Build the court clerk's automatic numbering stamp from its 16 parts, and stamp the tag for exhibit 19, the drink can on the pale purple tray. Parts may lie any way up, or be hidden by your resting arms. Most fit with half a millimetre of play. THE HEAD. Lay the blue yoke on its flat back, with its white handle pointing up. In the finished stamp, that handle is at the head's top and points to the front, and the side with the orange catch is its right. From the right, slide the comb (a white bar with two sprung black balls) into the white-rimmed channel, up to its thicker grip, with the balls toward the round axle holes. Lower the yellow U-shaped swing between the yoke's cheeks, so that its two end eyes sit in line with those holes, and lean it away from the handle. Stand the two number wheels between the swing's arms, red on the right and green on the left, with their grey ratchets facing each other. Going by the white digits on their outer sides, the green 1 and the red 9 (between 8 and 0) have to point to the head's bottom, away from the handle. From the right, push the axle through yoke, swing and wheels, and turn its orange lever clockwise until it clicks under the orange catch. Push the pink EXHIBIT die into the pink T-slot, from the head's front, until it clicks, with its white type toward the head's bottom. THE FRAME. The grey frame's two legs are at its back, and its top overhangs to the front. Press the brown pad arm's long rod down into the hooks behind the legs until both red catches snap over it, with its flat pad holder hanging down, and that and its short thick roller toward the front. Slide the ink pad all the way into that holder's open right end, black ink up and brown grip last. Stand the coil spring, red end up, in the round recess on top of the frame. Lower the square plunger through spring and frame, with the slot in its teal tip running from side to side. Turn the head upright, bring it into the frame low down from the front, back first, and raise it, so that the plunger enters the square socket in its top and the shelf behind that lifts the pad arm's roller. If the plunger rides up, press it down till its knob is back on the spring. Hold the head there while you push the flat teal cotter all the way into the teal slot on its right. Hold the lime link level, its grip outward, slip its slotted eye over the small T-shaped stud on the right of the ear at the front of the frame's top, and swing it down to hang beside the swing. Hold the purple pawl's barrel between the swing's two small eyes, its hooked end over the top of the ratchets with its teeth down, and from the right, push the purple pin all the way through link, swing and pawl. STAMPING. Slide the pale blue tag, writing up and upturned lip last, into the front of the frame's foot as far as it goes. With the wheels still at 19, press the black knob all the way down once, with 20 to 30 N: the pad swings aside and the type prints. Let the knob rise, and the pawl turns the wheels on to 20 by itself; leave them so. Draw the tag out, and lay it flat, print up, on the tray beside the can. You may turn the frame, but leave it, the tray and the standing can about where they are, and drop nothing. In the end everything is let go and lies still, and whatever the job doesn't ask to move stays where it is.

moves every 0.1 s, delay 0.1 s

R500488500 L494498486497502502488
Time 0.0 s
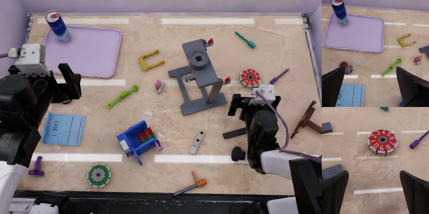C568 R570711346507526596600495494086 L433659338504536593600490499085

R500475501 L487497473494504504488
R500462502 L482494460491506505491
R499461505 L487489466494506504500
R499463504500499501500 L491485465494508504488
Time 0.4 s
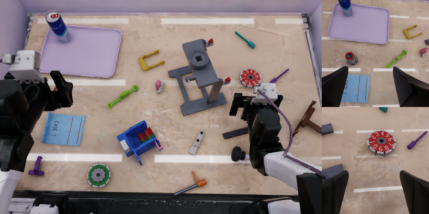C568 R570703346507524597600495494086 L426661330502544590600493501074

R499470499497498500500 L492488464493509505488
R500468497496497500500 L489491461492509505491
R503459491496497500494 L483491459492507505487
R506458485494497500494 L484492459491507505488
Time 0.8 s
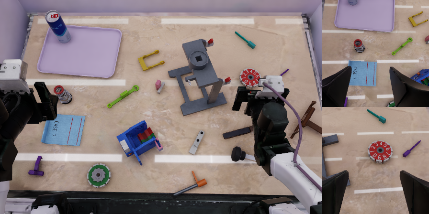C568 R571694345507526596600495494085 L420660320502551586600497499059

R506463480493496499495 L486493463491507504491
R507469473490495499492 L496494474494508503500
R508475468488494498492 L505495485497509502500
R509478465486494499494 L510495493499509501500
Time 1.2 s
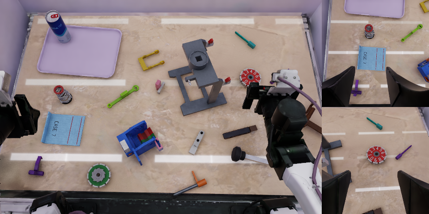C568 R574681339505530595600496496074 L414660312500559581600500500051

R509476462486494499491 L509491497501507500500
R508476461486493500492 L507489499503505500500
R507478461486493500494 L506488500503504500500
R506479459486492501492 L504489501503504500500
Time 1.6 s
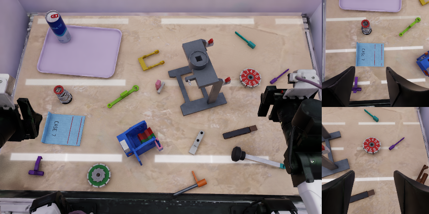C568 R579672329504539592600496498066 L416660311504560580600500496051

R505480460486492501492 L503492501502502500500
R503481462487492502494 L501497501
R498487471490492502500
R497489476491493502492
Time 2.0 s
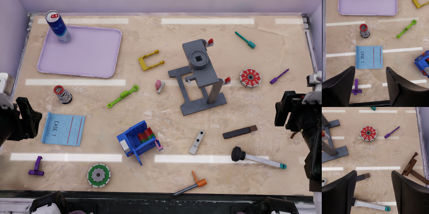C568 R583665319501549587600497500058 L417657311506558581600500493051

R497490480493493501492
R500486482495495501494
R500485486497495501500
R498487488497495501500
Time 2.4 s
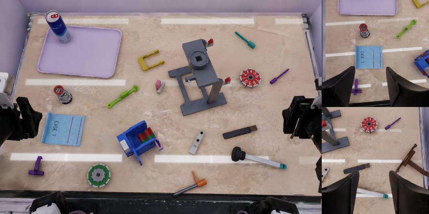C568 R584662314499554584600499502051 L417658311506558581600500493051

R498488490497495501500
R497487491498496500500
R498489492498496500500
R498489493499496501500
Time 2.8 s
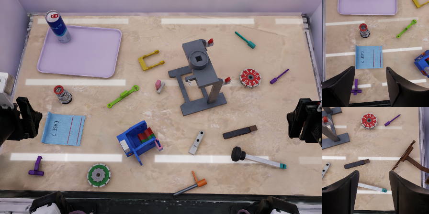C568 R584660311498557582600499503051 L417658311506558581600500493051

R499489494500497501500
R498490496501497500500
R496492498501496500500
R496492499501496500500
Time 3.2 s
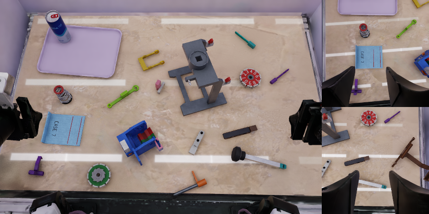C568 R585660310498558581600500503051 L417658311506558581600500493051

R496491500502497500500
R497491501502497500500
R497491501503497500500
R497492501502498500500
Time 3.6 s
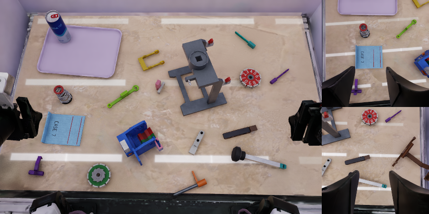C568 R585659310497558581600500504051 L417658311506558581600500493051

R498495501
R499498500
hold
hold
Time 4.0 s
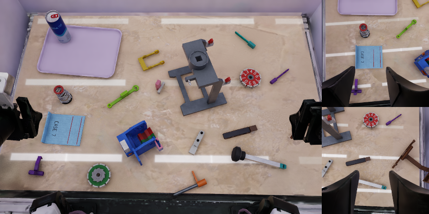C568 R584657310496557582600499505051 L417658311506558581600500493051

hold
hold
L506507498496497499500
L512513497492494498500
L518518496487492497500
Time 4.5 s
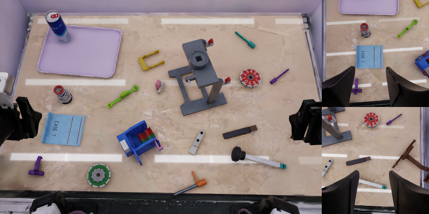C568 R584657310496557582600500505051 L418658311505559580600500493051

L517523494485488496500
L519526491482483496500
L524527490480480496500
L517520490485483498500
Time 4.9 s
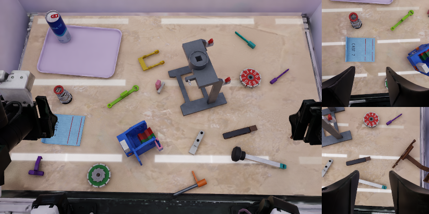C568 R584657310496557582600500505051 L428665310504571570600497498051

L516517490485481498500
L516516490485479498500
L515509491490483498500
L521513491487484497500
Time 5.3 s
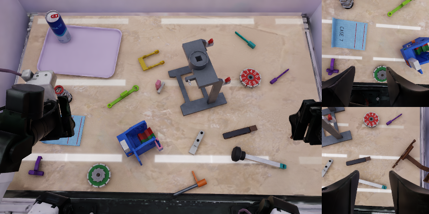C568 R584657310496557582600500505051 L437672308499582557600496508051

L522516489486483496500
L520512490488485496495
L521512489488488496494
L517509489489488496500
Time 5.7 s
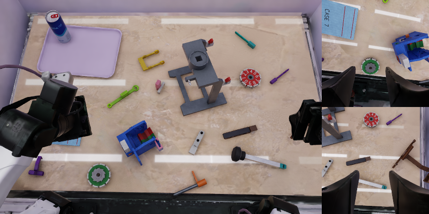C568 R584657310496557582600500505051 L444678306496589545598495520046

L520508489488489495500
L523510489487491495500
L529515487484489494500
L535517486482487494500
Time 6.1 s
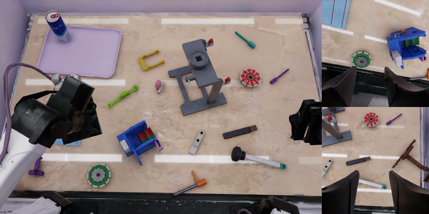C568 R584657310496557582600500505051 L451681305496594534596494529045

L528513488485489495500
L529514488484487495500
L529513487483486494500
L526510488485489495500
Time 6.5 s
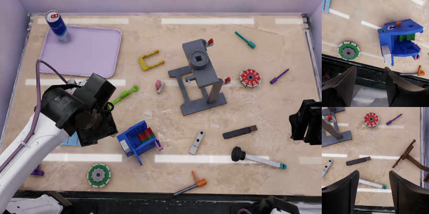C568 R584657310496557582600500505051 L460687303497598520592495539045

L526512488485490496500
L522510488486491497500
L521508488487492498500
L518507489488493499500
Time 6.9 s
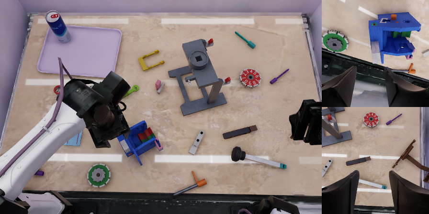C568 R584657310496557582600500505051 L468692302499600507588497547045

L511507492492495499500
L506506494495497499500
L502506496498498499500
L501508496
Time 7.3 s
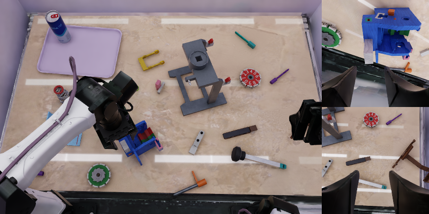C568 R584657310496557582600499505051 L471694302500600503587498550045

L499510495
L495511492496499502500
L493512490495499502500
L492511489494499503500
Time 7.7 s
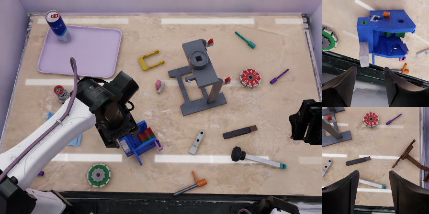C568 R584657310496557582600499505051 L472696303501600505586496550045

L493509489494500503500
L494506490495500502500
L494506490495500502500
L494506490495500502500
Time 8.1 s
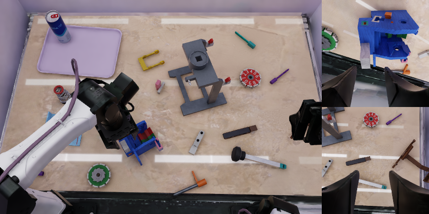C568 R584657310496557582600499505051 L472697303501600504586497550045

L494505490495500502500
L494504491495500502500
L496502494497500502500
L496502495497500502500
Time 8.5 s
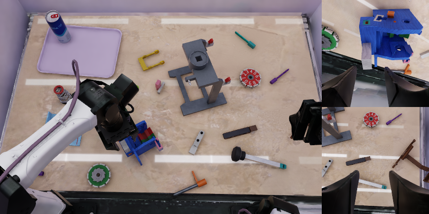C568 R584657310496557582600500505051 L471698302501600502586498550045

L497501496
L498501497
hold
hold
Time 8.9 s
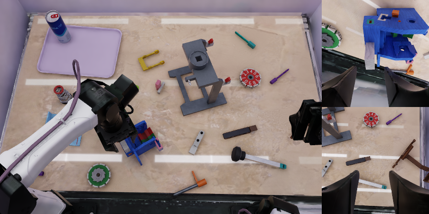C568 R584657310496557582600500505051 L470698301499600500586501550045

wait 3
L502504503502499499500
L504509505502499498500
L503513505502498498500
L503515507503498498500
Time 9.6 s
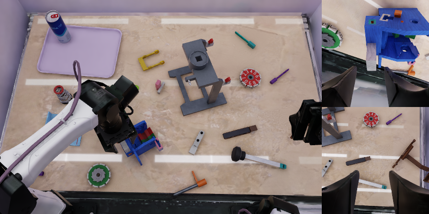C568 R584657310496557582600500505051 L470700300499600499586502550045

L503514507503497498500
L504512508503497498500
L504510508503497498500
L503509506502498498500
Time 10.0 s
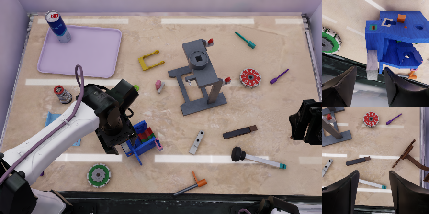C568 R584657310496557582600500505051 L470704300499600499586501551045

L502509504501499499500
L501509502
L501507503
L502505503
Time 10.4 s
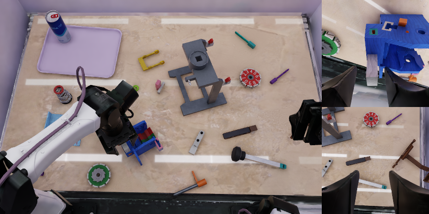C568 R584657310496557582600500505051 L469706300498600498586502551045

L502502504
L503501505
L502501504
L502501504
